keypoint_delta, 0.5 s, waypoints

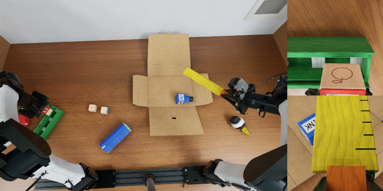R 323 605 246, -61 62 50, 62 -1 78, 20. L -450 700 210, -3 100 3, 43 -2 90, 30. Camera 797, -1 93 37, 100 1 0

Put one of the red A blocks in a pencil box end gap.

R500500500503499504498499497 L501514499505501487510499496
